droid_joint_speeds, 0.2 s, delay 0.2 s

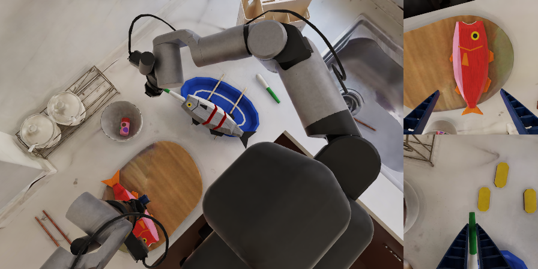R joints -88 -45 95 -72 -85 52 -50, 507 -136 233, 25 6 -97, 24 -97 0, 11. L joints -88 78 -90 -135 -97 -68 23, 264 201 298, 0 0 -100, 19 98 0, 99. Camera 141 30 1240, 15 -15 -98, -70 -71 0

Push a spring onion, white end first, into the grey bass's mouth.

[-0.01, -0.16, 0.06, -0.36, 0.16, -0.03, 0.27, 0.96, 0.00, 0.00, 0.00, 0.00, 0.00, 0.00, 0.00, 0.02]
